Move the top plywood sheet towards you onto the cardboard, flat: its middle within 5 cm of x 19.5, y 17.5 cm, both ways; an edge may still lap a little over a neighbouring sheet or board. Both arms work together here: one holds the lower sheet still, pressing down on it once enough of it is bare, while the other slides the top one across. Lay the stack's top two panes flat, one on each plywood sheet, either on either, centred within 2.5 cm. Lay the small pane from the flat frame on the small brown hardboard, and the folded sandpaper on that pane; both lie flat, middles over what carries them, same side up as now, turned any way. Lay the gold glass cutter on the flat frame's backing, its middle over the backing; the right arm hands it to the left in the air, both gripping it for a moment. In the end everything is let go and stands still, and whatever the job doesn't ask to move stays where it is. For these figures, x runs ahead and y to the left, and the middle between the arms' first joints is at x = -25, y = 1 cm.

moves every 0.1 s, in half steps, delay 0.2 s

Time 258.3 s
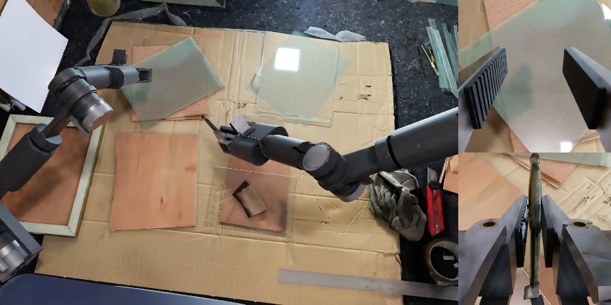C564 R492718365453571553574500567010e598608317 L442723410519576563598490483045e379701307

L521482489492492497500
L520484487492490497500
L522480487492488497500
L524482485490488497500
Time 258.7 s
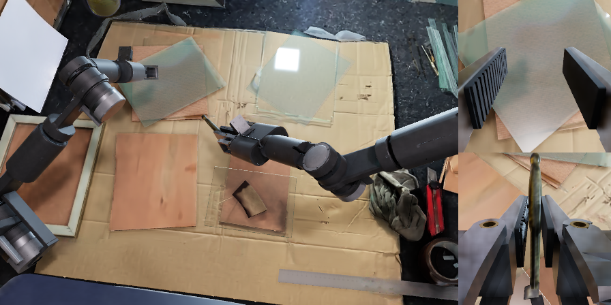C564 R492718365453571553574500567010e598608317 L446719407514580558599487493045e389698311

L521484489492490499500
L521484489492490499500
L520484487490488497500e524474525
L524482487490488497500e520470528
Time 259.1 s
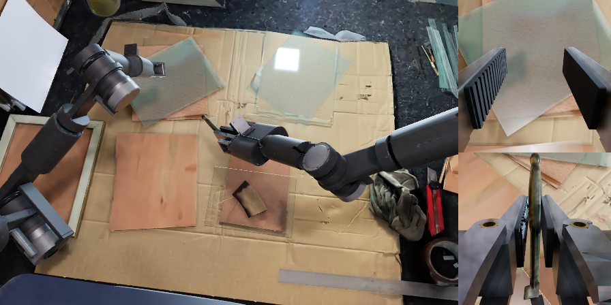C564 R492718365453571553574500567010e598608317 L450716404510584553599486503045e397695314

L520482487490490499500
L517486490492492499500
L519488489492490497500
L522488485490488497500e515472522
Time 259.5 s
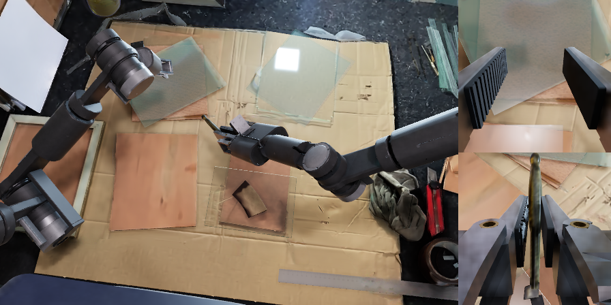C564 R492718365453571553574500567010e598608317 L454713401506588547598486513045e403689319

L524486483490488497500e510468527
L520484487492488499500
L515490490494492499500
L518492487492492499500e507474519
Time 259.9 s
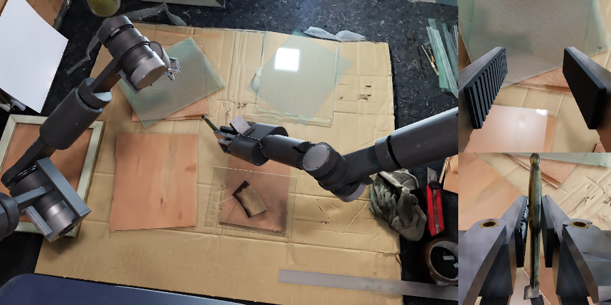C564 R492718365453571553574500567010e598608317 L458711397504592540596486524045e407684323

L520492485490488499500e505468524
L518488487492490499500
L522490485490490497500
L522492483490490497500
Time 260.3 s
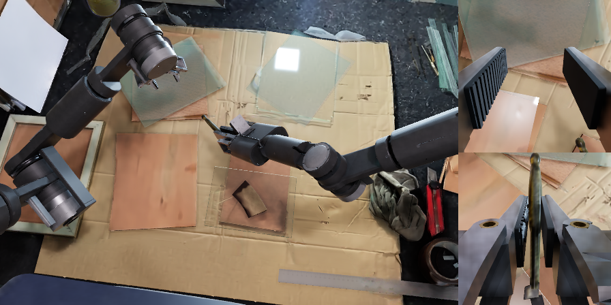C564 R492718365453571553574500567010e598608317 L461710394502594534594487532045e410679326

L522492483492490499500e501470520
L524494483492490499500e495466525
L516494488492490501500
L518494485492490499500
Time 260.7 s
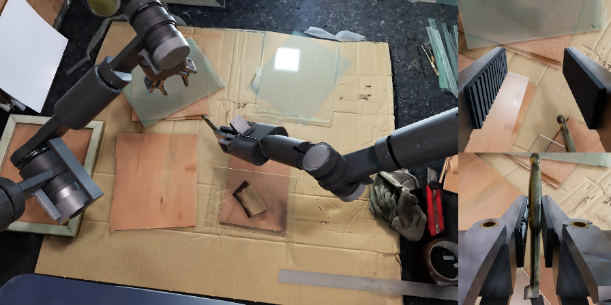C564 R492718365453571553574500567010e598608317 L467709390501597526591488541045e414674328

L524494481492490497500e508474513
L516496488494494499500e493472519
L511496490494494501500
L516498486492490499500
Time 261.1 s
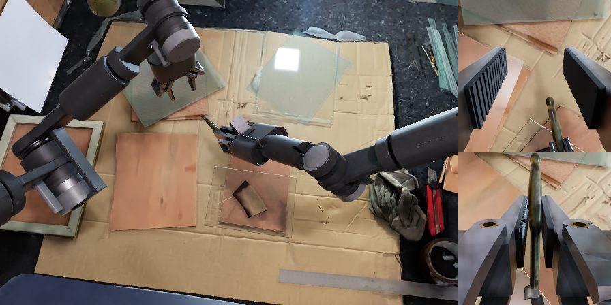C564 R492718365453571553574500567010e598608317 L471708386500598520587490548045e416669330

L524500483492492499500e506474511
L520500483492492499500e496472517
L511498490494492501500
L513498490494492499500
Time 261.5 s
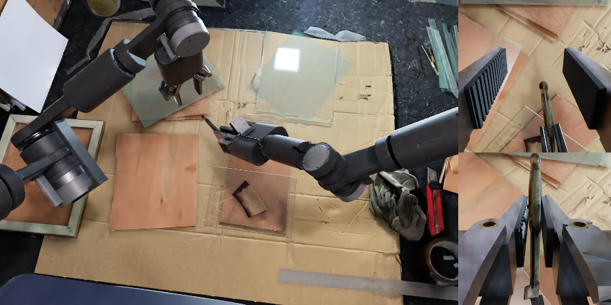C564 R492718365453571553574500567010e598608317 L475708382500599514584493554045e417665332

L513500490496494499500
L511500490496496499500e488476516
L511500490496496499500e483470521
L504498497498494502500
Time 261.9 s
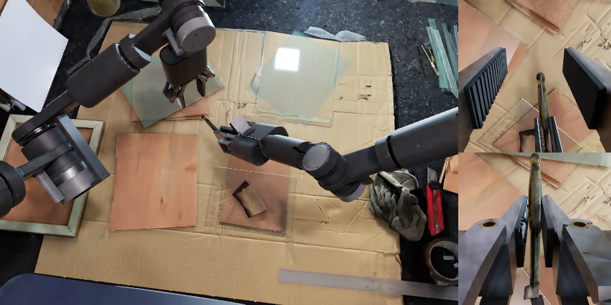C564 R492718365453571553574500567010e598608317 L477708380500600509581494559045e418662333

L507500495496496501500
L509500493496496499500
L507500493e491480511
L507500493498498500500e488476514
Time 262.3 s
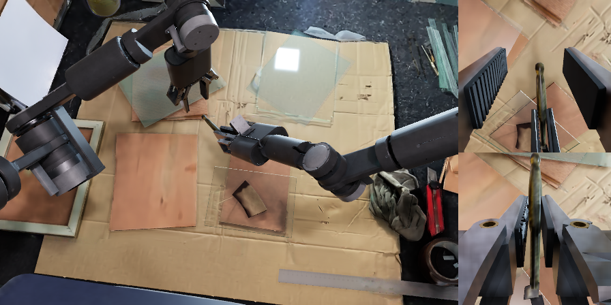C564 R492718365453571553574500567010e598608317 L479709379499600507579496562045e417658335

L500500500498498502500
L504500497498496500500
L505500495
L505500495498498500500
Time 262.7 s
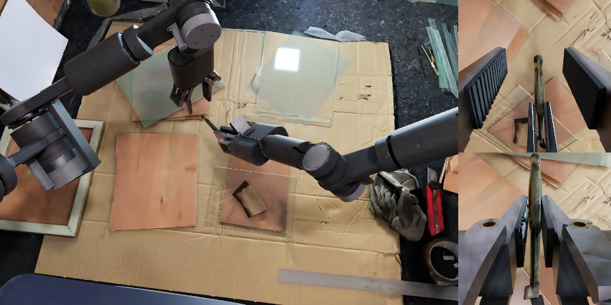C564 R492718365453571553574500567010e598608317 L480709378500600505577497563045e416656336

L503500495e495486507
L504500497498498498500e493484509
L500500500
L502500498
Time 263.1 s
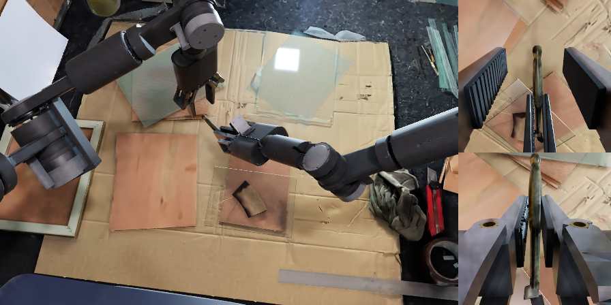C564 R492718365453571553574500567010e598608317 L482709376500600503576498565045e417654337

L504500497498498500500
L504500497
L504500497498498500500
L505500495
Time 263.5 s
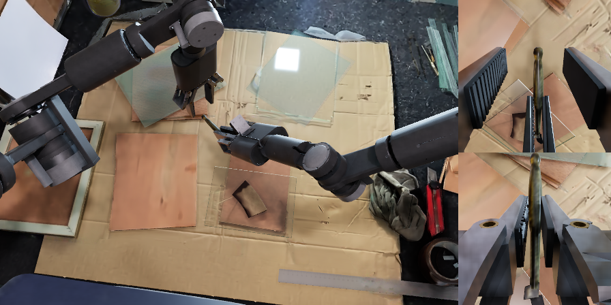C564 R492718365453571553574500567010e598608317 L482709376500600502575499566045e417654337

L505500495498498500500
L504500497
L502498498e495492505
L502500500e493492505
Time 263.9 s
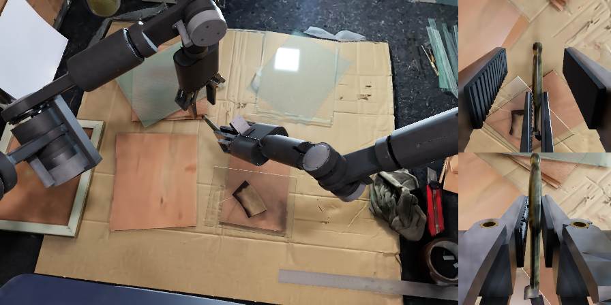C564 R492718365453571553574500567010e598608317 L483709375500600501575499567045e418653337

hold
hold
hold
hold
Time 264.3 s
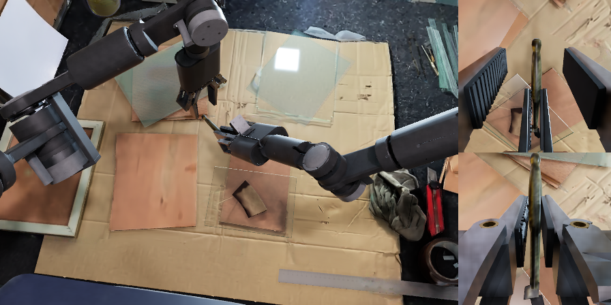C564 R492718365453571553574500567010e598608317 L483709375500600501574500567045e418652337

L505506495500500500496
L509512491
L511516488
L509512491
L507510493500500500495
L507512493500500500495
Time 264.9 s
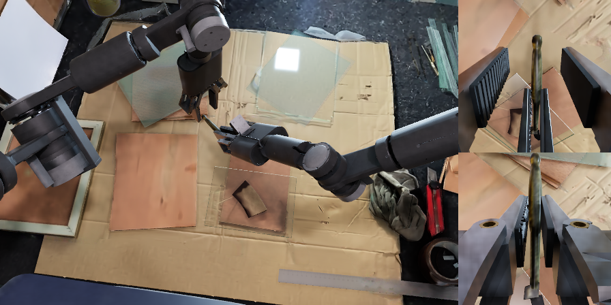C564 R492718365453571553574500567010e598608317 L484711374500600501574500567041e418653337

L507512493
L507510493
L507508495
L505508495
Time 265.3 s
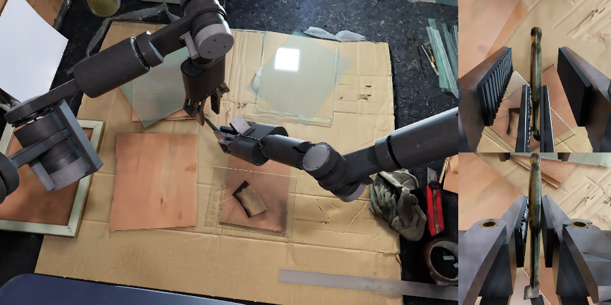C564 R492718365453571553574500567010e598608317 L486713372500600501574500567036e419654336

L502508498
L500508498
L500508500
L500508500
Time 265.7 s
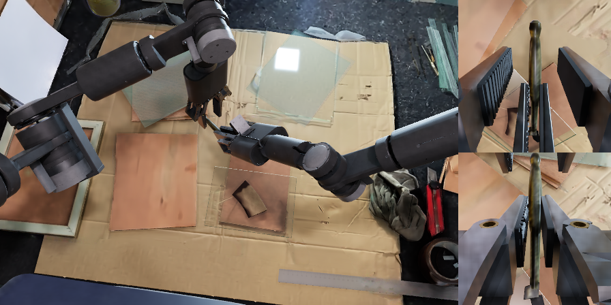C564 R492718365453571553574500567010e598608317 L487715372500600501574500567036e419655336

L500506500
L500506500
L500504500
L500504500500502500493
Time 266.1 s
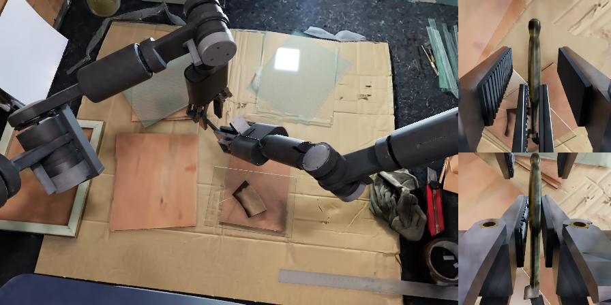C564 R492718365453571553574500567010e598608317 L487716371500600501574499567036e419656335

L500504500500502500493
L500506498500500500495
L500506498
L500506500
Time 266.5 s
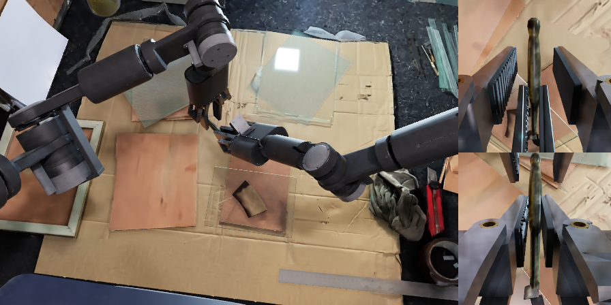C564 R492718365453571553574500567010e598608317 L487717371500600501575499566029e419656335

L500506500
L500506500
L500506500
L500504500
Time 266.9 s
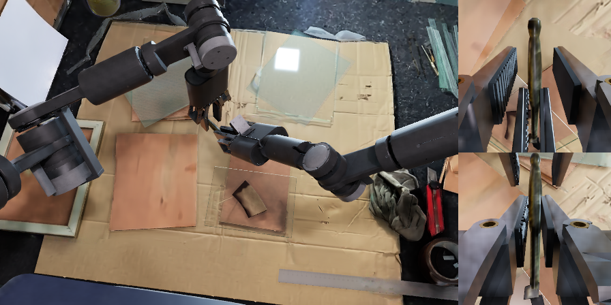C564 R492718365453571553574500567010e598608317 L487718371500600501575499566029e419657335

L500502500500500500471
L500502500500500500471
L500502500498500500483
L500500500500500500492
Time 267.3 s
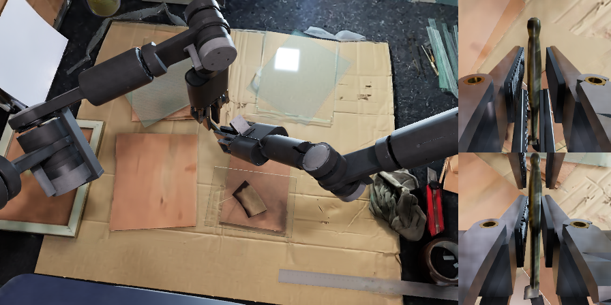C564 R492718366453571553575500567010e598608317 L487718371500600501575499566013e419657335

L500500500500500500492
L500502500500500500492
hold
hold
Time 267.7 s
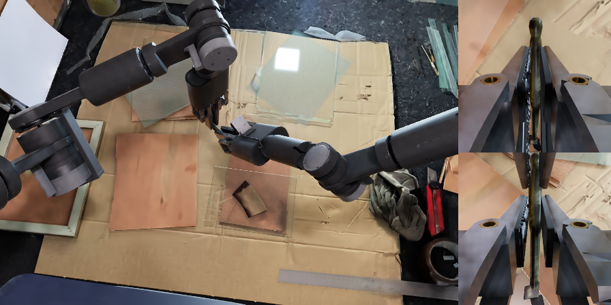C564 R493719366453571553575500567010e598608317 L488719371500600501575499566007e419657335

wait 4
R500500500500500500531
R500500500500500500531
R500498500500500500526
R500498500500500500508
hold
hold
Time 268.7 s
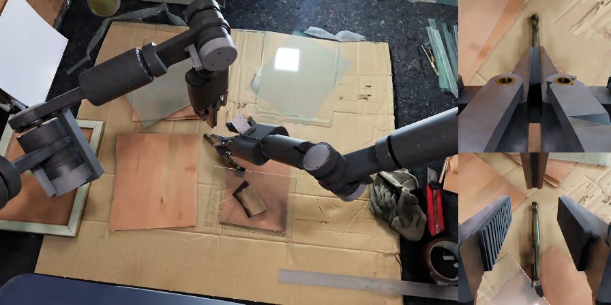C564 R493719366453571553575500567038e598608316 L487719371500600501575499566000e419657335

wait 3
R505492493
R511482488
R509484491
R509484493
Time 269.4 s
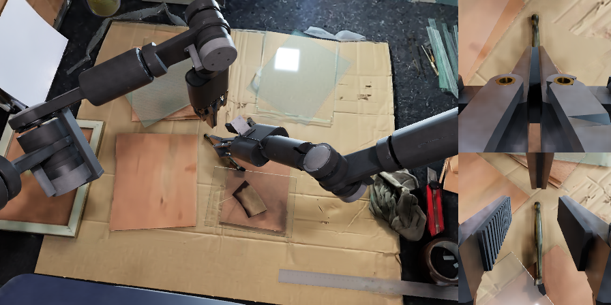C564 R493717364453571552574500567038e598607316 L487719371500600501575499566000e419657335

R511480488e503468492
R509484491e499470492
R506478499
R502474500
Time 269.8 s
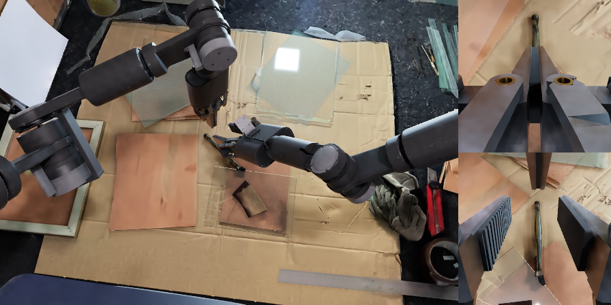C564 R494713362453571553574500567038e599603315 L487719371500600501575499566000e419657335

R500480502
R500480502
R500474500
R500480500e489468491
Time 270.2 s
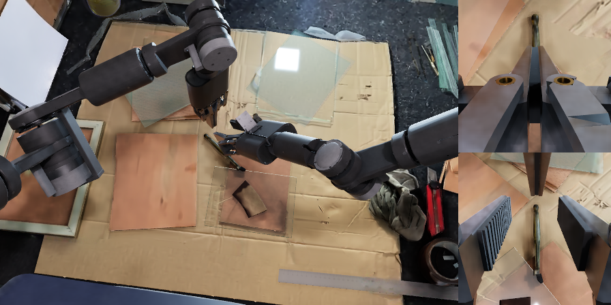C564 R495710362453571553574500567038e599598314 L487719371500600501575499566000e419657335

R500492502e489480495
hold
hold
hold
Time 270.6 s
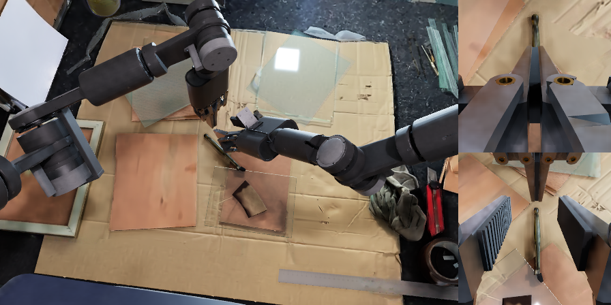C564 R495706362453571553575500567038e598593312 L487719371500600501575499566000e419657335

R500512500 L498494502500498500515
R500524502 L497488505500498500515
R502528502500498500500 L497486505500498500514
R502532500 L497486505
R502528500e495516505 L499486504500498500500
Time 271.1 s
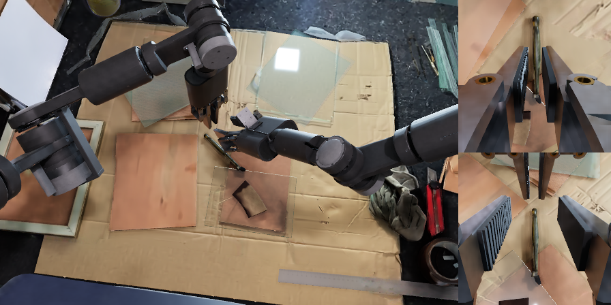C564 R495708363452570553574499567038e598595313 L487718372500600501574500567012e419657335

R502528498498498500500e495514505 L499486504500496500517
R502528502 L497486506500496500517
R502530502 L497486506500498500511
R502532500500498500500 L497486505
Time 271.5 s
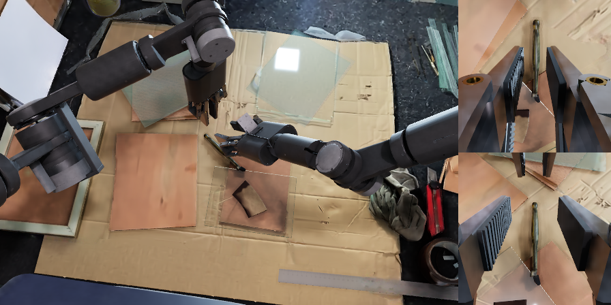C564 R495713363452570552573499568038e598600314 L486715373500600501573500569022e419655336

R502528500 L497486505500498500500
R504528501498498500496 L499486504500496498516
R502528500 L499488504500498498516
R502526502e495516505 L497490505500498500512
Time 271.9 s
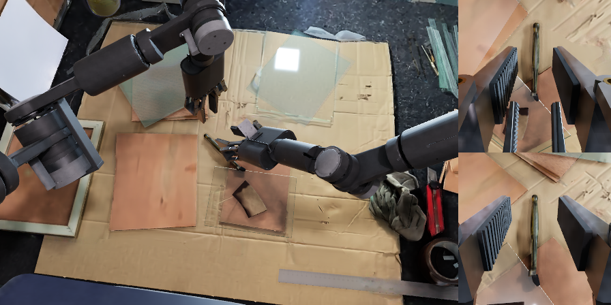C564 R495719363451570552572499569038e599605316 L485713374500600500572500570028e419654336

R502522500e492512503 L499488504
R502520500 L499488504
R500518500500498500500 L499490504500498500500
R500514500 L498494502
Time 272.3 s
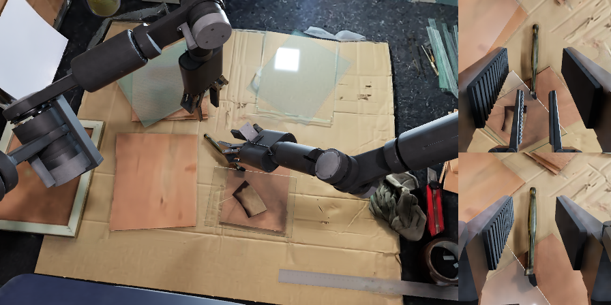C564 R496724364451571551572500570034e599609316 L485710374500600500570500571043e419652337

R502514500
R502514500
R502514500
R500512500
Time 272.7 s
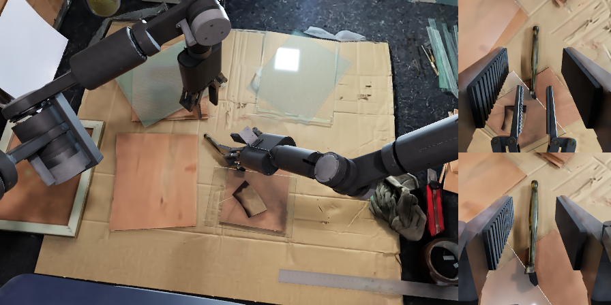C564 R496727363450571550571500571034e599612317 L484709375500600500570500572043e419652337

R500510500
R500510500
R500508500
R500508500
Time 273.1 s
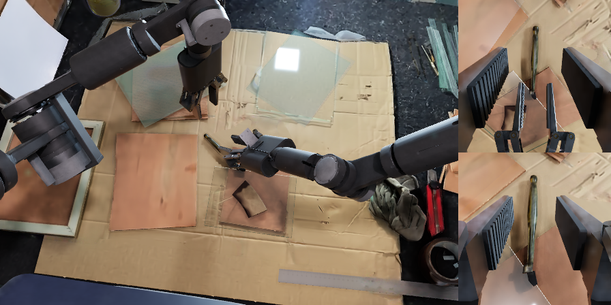C564 R496730364450571550571500571034e599614317 L484709375500600500570500572043e419652337

R502508500500498500500
R502506500e494496501
R502506500e492494501
R500504502
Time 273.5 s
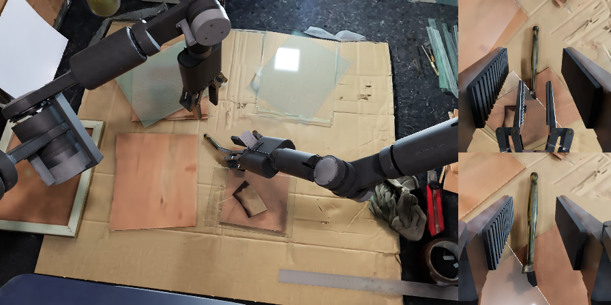C564 R496732364450571550571500571034e599616317 L484709375500600500570500572043e419652337

R500504500
R500506500
R500506500
R500504500
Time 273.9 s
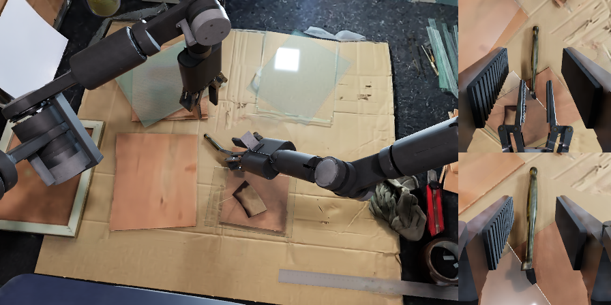C564 R497733364450571550570500571034e599616317 L484709375500600500570500572043e419652337

R500504500
R500506500
R500506500
R500506500
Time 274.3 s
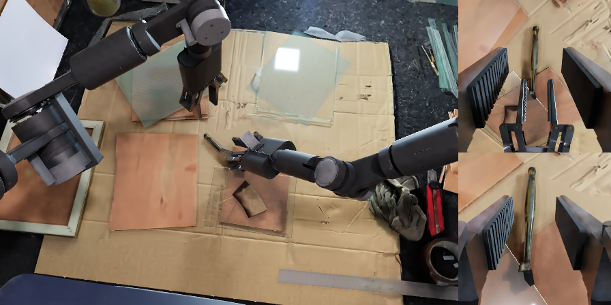C564 R497733364450571550570499571034e599616317 L484709375500600500570500572043e419652337

hold
hold
hold
hold
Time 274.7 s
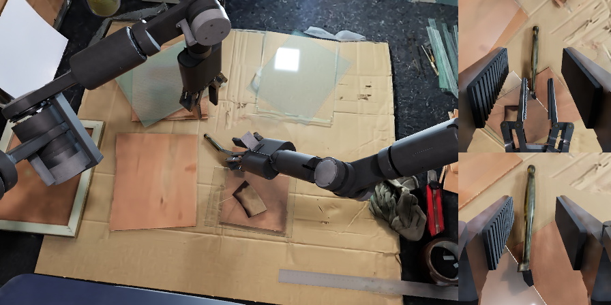C564 R497734364450571550570499571034e599617317 L484709375500600500570500572043e419652337

hold
R496510501500500500494
R490522501500502500494
R492520499
R490520497500502500495
R488524502500504500495
R490518497
